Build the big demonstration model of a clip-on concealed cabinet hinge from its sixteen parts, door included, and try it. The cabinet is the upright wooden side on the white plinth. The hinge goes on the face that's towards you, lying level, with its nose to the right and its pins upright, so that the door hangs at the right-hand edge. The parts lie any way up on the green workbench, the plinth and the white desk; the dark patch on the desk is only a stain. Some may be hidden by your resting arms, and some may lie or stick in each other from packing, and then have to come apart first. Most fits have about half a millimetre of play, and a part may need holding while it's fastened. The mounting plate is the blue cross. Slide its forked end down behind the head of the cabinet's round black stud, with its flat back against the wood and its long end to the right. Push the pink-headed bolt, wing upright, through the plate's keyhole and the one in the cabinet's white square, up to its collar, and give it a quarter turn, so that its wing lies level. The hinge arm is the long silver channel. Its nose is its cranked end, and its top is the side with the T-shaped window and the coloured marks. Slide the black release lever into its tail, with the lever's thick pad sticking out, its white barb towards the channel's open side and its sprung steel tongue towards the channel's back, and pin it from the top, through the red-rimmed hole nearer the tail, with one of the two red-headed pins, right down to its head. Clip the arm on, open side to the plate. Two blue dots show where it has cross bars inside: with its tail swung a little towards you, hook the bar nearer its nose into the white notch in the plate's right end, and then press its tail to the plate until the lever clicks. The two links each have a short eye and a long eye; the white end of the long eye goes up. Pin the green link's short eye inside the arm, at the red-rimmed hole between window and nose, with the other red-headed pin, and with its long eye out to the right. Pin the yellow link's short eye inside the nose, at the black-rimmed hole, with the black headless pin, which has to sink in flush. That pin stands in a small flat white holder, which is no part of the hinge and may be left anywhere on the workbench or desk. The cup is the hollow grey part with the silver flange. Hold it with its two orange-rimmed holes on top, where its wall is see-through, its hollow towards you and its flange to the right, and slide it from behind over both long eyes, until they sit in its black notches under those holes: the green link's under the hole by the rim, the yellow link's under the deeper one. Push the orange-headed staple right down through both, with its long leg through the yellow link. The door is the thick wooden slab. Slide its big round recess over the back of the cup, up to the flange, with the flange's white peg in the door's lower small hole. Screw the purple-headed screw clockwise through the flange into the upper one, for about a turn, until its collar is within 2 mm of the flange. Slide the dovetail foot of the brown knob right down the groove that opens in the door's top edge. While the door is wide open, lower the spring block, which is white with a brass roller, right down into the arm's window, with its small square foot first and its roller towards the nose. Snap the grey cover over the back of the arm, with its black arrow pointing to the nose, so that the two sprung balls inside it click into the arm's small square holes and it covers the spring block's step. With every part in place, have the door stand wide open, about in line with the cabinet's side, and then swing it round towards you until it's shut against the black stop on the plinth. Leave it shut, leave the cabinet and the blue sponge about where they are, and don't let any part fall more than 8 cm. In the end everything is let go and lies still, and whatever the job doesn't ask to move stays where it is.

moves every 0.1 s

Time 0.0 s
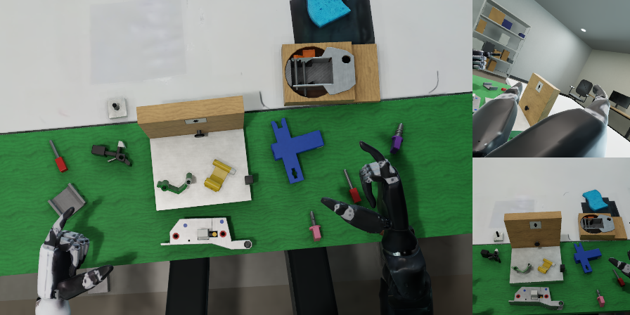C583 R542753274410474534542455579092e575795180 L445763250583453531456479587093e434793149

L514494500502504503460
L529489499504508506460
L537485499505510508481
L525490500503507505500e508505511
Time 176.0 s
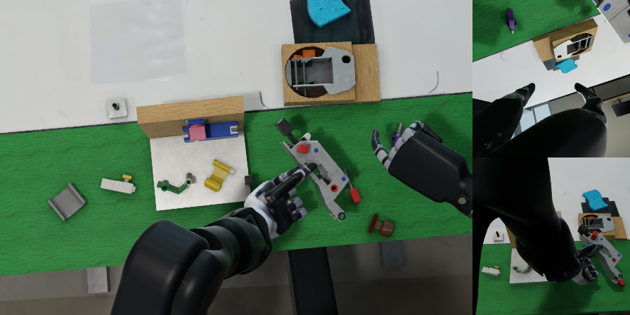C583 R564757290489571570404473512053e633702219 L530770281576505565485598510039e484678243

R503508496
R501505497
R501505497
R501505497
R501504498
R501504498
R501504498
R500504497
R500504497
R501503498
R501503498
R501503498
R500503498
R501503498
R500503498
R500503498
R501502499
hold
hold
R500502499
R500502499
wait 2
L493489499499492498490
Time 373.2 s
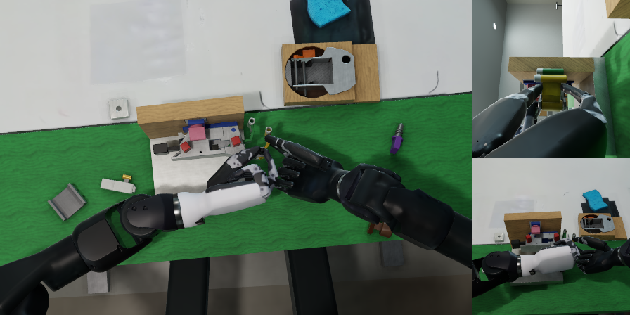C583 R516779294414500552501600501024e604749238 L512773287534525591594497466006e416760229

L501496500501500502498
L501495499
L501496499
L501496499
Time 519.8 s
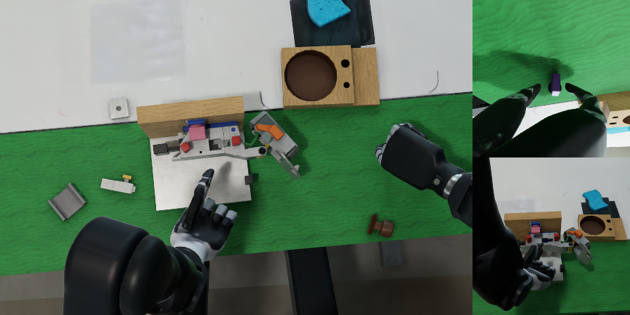C583 R575798292513587547404501527033e629729224 L490765277525500597497600501022e470673244

R498504504
R498507502
R500509502
R500510502e495499507
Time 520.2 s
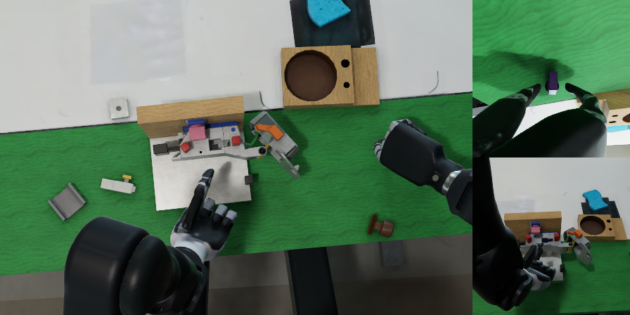C583 R575799294513587547404500527033e628730225 L490765277525500597497600501022e470673244

R500510501e495497507
R498502503
R497498504
R498500501
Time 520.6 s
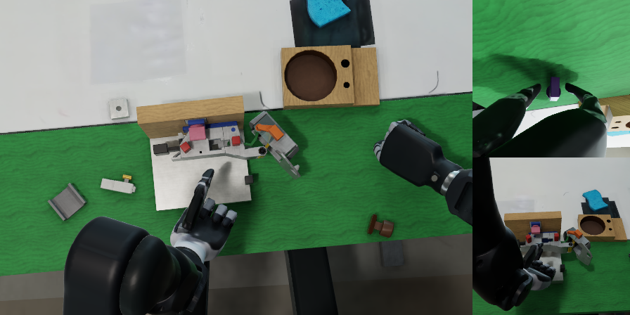C583 R575801294513587547404500526033e627729226 L490765277525500597497600501022e470673244

R499502500
R498502499
R498502499
R499502499
hold
R499502499
R499502499
R499502499
hold
R498501499
R498501499
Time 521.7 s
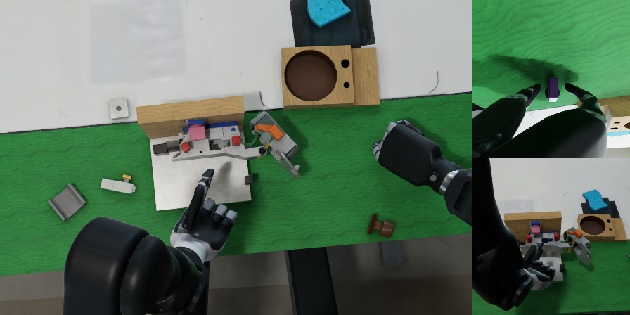C583 R575801294513587547403500526033e627729226 L490765277525500597497600501022e470673244

hold
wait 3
R500500500500500500467
R500500500500500500467
R500500500500500499492
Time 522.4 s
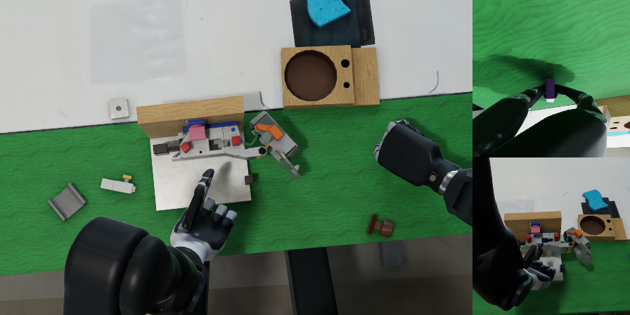C583 R574801294513587548404500526010e627729226 L490765277525500597497600501022e470673244

R500500500500500500495
R500500500500499500495
R501500500500499500495
hold
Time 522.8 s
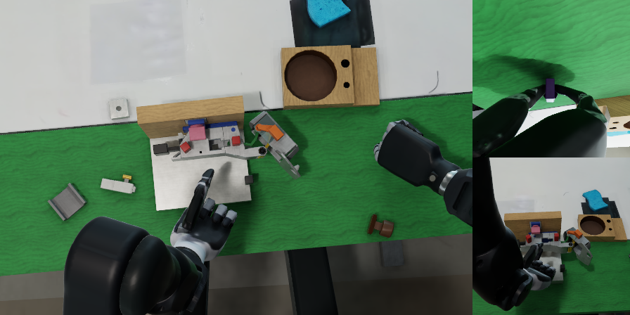C583 R574801294513587548403500526010e627729226 L490765277525500597497600501022e470673244

hold
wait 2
R500491500
R500482500
R500476500
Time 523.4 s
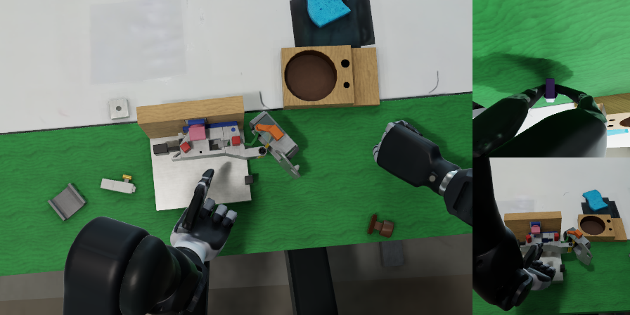C583 R573798293512587547403500525010e627728226 L490765277525500597497600501022e470673244

R502473502
R503482502
R503491502
R502497500
